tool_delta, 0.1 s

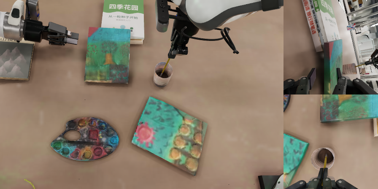R 133 568 417, -15 98 -10, -3 10 99, 4. L -214 654 536, 95 31 6, 32 -92 -23, 45. Camera 721, 5 90 43, 100 -6 0

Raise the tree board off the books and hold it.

R519495500489480500496 L500500500500500500501
